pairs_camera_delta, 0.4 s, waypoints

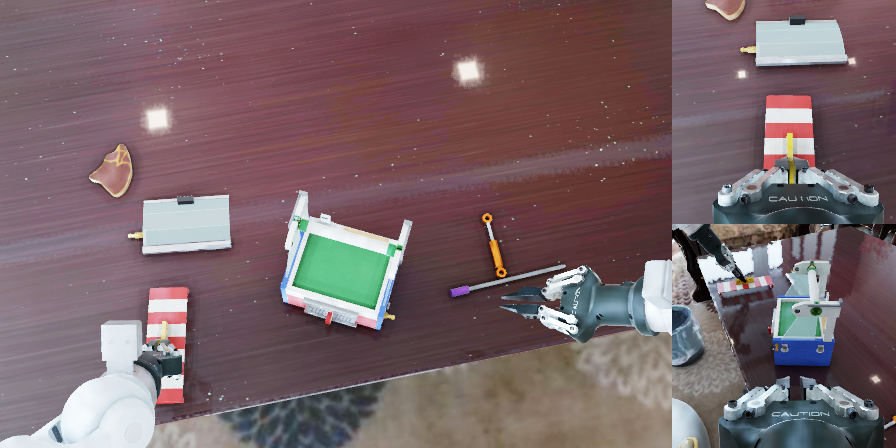R 227 103 1000, -74 5 67, 26 -90 35, 12. L -254 174 1118, -2 -14 99, 100 -2 2, 6. Camera 1148, 0 -36 -93

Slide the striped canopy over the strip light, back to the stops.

R: position x=+0 y=+0 z=+0 rotation rx=+0.0 ry=+0.0 rz=+0.1 grip=+1 | L: position x=+29 y=-28 z=-54 rotation rx=+0.7 ry=+4.8 rz=+11.3 grip=-6
